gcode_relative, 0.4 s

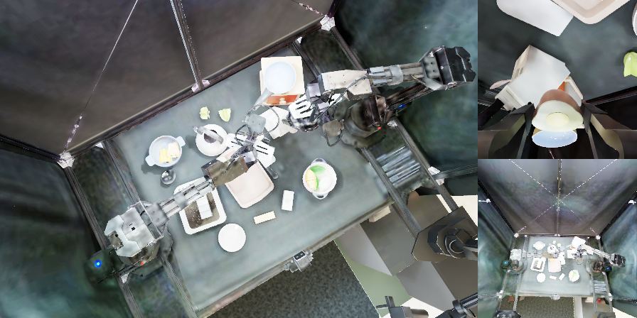R 94 -229 234, 1 -1 -100, -13 -99 1, 24. L 119 -63 150, 38 -52 -77, 76 65 -6, 46. Camera -83 119 1127, 16 -10 -98, -49 -87 0

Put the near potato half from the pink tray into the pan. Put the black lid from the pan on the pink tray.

T1 G91 G1 X-40.3 Y22.4 Z2.4 A0.0 B-0.1 C3.8 S0.0
T2 G91 G1 X28.8 Y-32.6 Z20.1 A-4.8 B-4.2 C-4.7 S0.1
